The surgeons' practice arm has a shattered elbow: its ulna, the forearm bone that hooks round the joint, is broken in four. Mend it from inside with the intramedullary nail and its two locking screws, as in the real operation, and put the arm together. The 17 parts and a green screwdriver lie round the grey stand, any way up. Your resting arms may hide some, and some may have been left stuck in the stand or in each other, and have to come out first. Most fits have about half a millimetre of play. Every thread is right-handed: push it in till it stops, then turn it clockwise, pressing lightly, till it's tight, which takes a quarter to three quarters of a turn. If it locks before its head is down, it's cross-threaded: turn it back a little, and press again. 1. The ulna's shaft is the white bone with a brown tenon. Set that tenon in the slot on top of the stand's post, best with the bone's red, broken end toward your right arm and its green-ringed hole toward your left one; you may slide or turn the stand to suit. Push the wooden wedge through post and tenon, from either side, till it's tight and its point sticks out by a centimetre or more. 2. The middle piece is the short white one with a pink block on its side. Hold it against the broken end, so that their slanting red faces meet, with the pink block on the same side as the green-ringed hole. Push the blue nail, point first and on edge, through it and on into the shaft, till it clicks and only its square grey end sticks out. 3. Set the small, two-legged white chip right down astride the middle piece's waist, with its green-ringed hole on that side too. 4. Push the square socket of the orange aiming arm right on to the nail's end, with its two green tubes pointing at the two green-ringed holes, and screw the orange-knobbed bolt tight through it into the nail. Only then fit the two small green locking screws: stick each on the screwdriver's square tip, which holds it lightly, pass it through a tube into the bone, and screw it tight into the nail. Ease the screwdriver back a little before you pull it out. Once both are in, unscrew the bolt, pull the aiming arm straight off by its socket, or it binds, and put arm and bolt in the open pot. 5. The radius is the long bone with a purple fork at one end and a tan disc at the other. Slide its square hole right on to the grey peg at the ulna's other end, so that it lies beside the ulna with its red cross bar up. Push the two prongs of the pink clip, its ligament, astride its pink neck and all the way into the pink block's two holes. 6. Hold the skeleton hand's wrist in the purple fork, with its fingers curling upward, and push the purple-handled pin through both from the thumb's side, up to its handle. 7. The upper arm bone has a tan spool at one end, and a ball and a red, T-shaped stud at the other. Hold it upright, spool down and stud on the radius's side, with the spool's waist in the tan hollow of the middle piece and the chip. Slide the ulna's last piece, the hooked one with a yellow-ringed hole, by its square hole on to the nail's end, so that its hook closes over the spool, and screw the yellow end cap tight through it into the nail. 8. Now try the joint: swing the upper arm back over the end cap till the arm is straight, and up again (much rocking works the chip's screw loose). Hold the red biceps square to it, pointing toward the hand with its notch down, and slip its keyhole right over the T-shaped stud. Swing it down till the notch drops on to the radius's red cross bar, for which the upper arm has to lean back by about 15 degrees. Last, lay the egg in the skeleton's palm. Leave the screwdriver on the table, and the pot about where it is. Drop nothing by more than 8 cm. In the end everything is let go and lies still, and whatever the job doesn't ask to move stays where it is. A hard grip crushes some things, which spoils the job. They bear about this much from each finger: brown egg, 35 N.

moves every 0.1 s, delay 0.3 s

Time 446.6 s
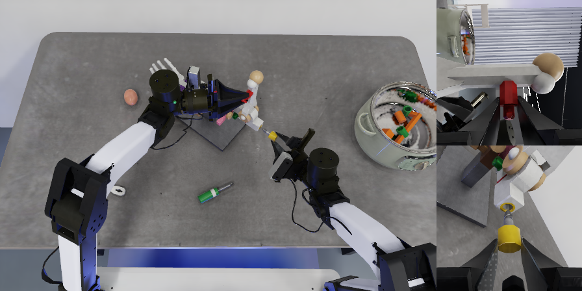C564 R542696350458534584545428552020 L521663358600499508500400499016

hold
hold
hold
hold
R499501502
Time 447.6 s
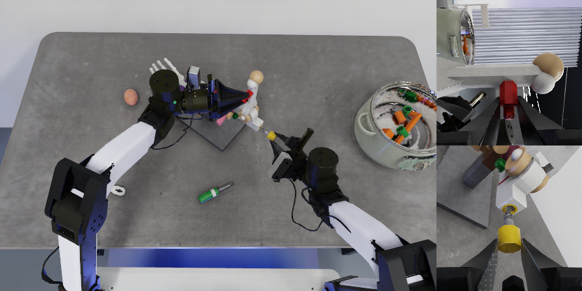C564 R542697351456534583544428553020 L521663358600499508500400499016

R496499504
R496499504
R495499504
R494499504
R494500504
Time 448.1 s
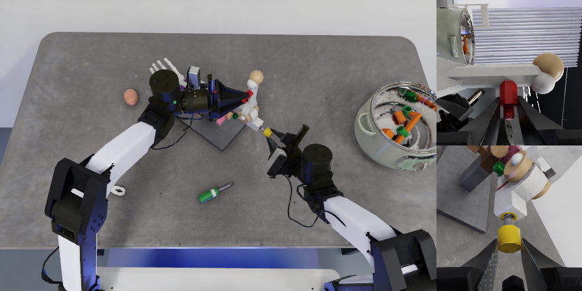C564 R539697353457534584544427552020 L521663358600499508500400499016

R496500503
R497499502
R498499501
hold
R498500500
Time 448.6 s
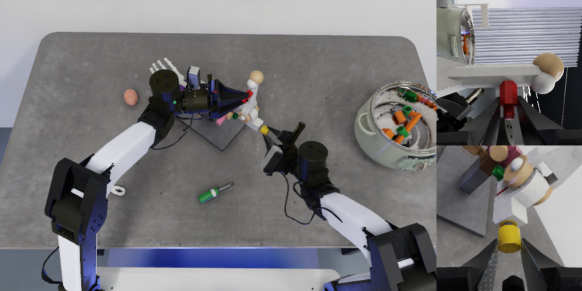C564 R537697355457534584544427552020 L521663358600499508500400499016

R498500500
hold
hold
hold
hold
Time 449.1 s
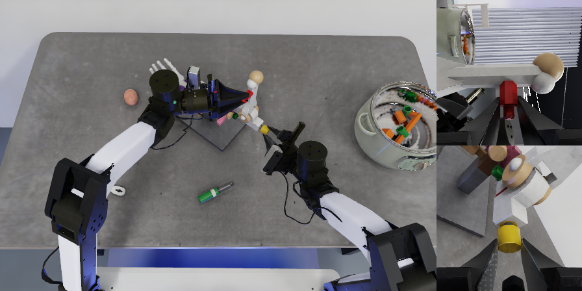C564 R537697355458534584545427552020 L521663358600499508500400499016

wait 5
R500499500
R501499500501500500490
hold
hold
R500499500501500500514
R500499500501500500514
R501499500500500500512
R504501500
R504503500
R503502500
R502501500
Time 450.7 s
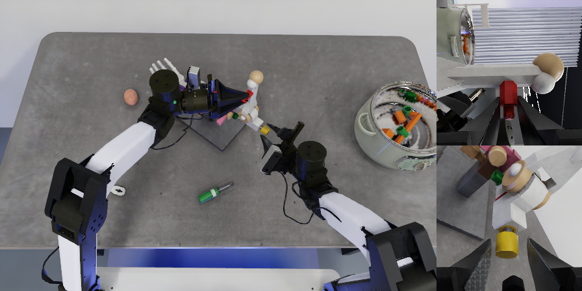C564 R537696355457533584545427551033 L521663358600499508500400499016

R503499497
R505498494501500499500
R508495490505498497500
R509493487508495495500
R509488488517490491500
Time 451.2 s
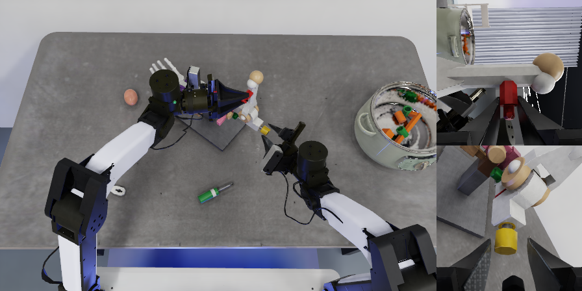C564 R538696355458533584545427551033 L521663358600499508500400499016

R509484490524486487500
R509482488530485483500
R508479486533485481500
R506481483534486479500
R506484482534487478500
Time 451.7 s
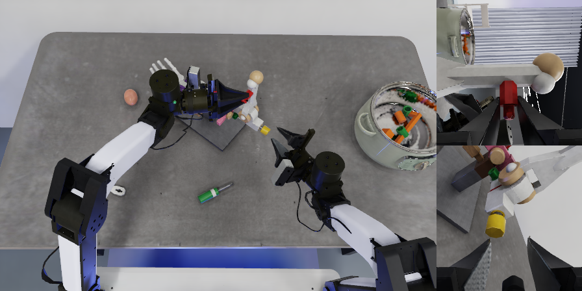C564 R543691350451520585529412538033 L521663358600499508500400499016

R501492488532488476500
R497499494531489473500
R492509504529491471500
R490515512529491471500
R489520515527492472500
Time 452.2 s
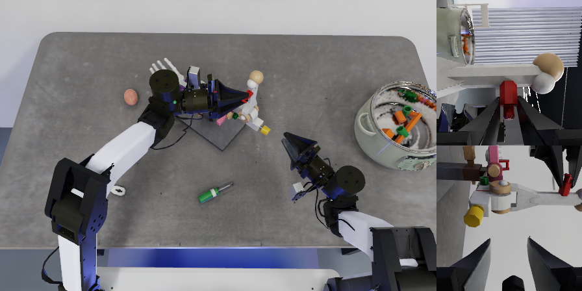C564 R546686344437498577493401492033 L521663358600499508500400499016

R489522513526492474500
R491517509520494480500
R493513505515495486500
R496507501508497493500
R498504499503499497500
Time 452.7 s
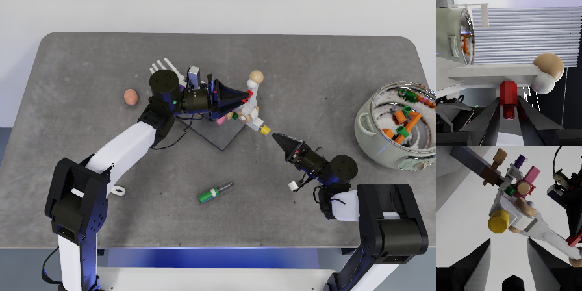C564 R542694350426498567459422452033 L521663358600499508500400499016

R499501499
R499501499
R499502499
R499502499
R499502499
